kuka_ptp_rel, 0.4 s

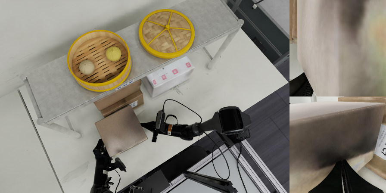R joints 62 115 -43 20 -57 -10, 265 101 100, 66 72 -21, 74 -67 2, 0. L joints 44 80 -18 91 -60 40, 276 310 115, 80 -41 -45, -49 -1 -87, 62. Camera 114 180 1099, 26 -16 -95, -52 -86 0

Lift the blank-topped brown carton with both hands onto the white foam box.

R: PTP_REL {A1 -1.28, A2 -3.04, A3 0.49, A4 -2.23, A5 3.41, A6 0.79}
L: PTP_REL {A1 0.15, A2 -4.32, A3 -0.69, A4 1.82, A5 0.81, A6 -6.06}
L: GRIP(63.1)
